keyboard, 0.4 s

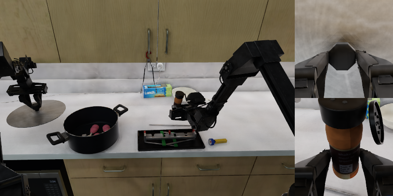R 144 458 770, -28 14 95, 96 5 27, 37. L -515 430 736, -4 95 31, 99 0 15, 34. Camera 591, 0 47 88, 100 0 0

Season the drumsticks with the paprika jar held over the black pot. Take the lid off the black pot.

R> a44 r12 s5 i2 q4 j1 x37 L> a25 f33 w1 x34
